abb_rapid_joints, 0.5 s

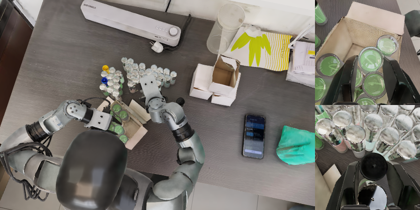R joints -56 -22 25 -5 73 74 -38, 325 -16 80, 54 32 -78, 52 -86 1, 30. L joints -21 67 -22 -34 -27 25 -60, 169 61 100, -9 -77 -63, -99 13 -1, 29. Camera 81 -98 975, 22 5 -97, 23 -97 0
T_ROB_R: MoveAbsJ [-55.7,-21.7,24.7,-4.9,73.2,73.8,-37.8], vmax, fine, tool0;
T_ROB_R: g_MoveTo 29.9;
T_ROB_L: MoveAbsJ [-20.7,66.7,-21.5,-33.8,-26.7,24.7,-60.3], vmax, fine, tool0;
T_ROB_L: g_MoveTo 29.0;

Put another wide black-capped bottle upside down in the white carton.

T_ROB_R: MoveAbsJ [-60.6,-20.5,19.4,-3.5,82.0,80.2,-44.9], vmax, fine, tool0;
T_ROB_R: g_MoveTo 10.5;
T_ROB_L: MoveAbsJ [-20.6,69.7,-17.0,-35.0,-32.1,25.7,-62.3], vmax, fine, tool0;
T_ROB_L: g_MoveTo 40.5;
